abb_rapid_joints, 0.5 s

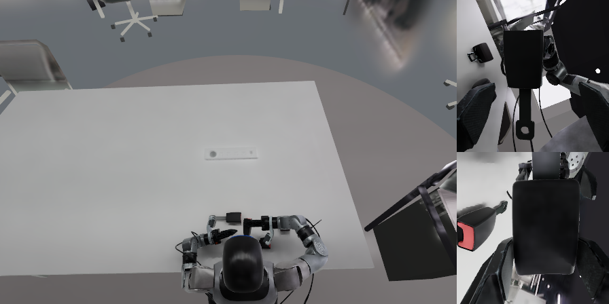R joints -35 -50 37 8 -82 -54 -35, 237 -33 120, 5 97 -24, -28 24 93, 51. L joints -8 21 5 2 -49 68 -72, 204 31 114, 18 -96 23, -34 16 93, 77. Camera -91 28 1240, 53 2 -85, -1 -100 -3
T_ROB_R: MoveAbsJ [-34.5,-50.5,36.7,7.9,-81.7,-54.2,-34.6], vmax, fine, tool0;
T_ROB_R: g_MoveTo 50.9;
T_ROB_L: MoveAbsJ [-7.9,20.5,4.8,2.1,-48.5,67.6,-71.7], vmax, fine, tool0;
T_ROB_L: g_MoveTo 76.9;

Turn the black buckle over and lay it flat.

T_ROB_R: MoveAbsJ [-34.6,-48.7,36.3,7.1,-84.0,-51.3,-37.5], vmax, fine, tool0;
T_ROB_R: g_MoveTo 27.8;
T_ROB_L: MoveAbsJ [-7.8,20.7,4.5,2.9,-48.8,67.2,-71.9], vmax, fine, tool0;
T_ROB_L: g_MoveTo 76.2;
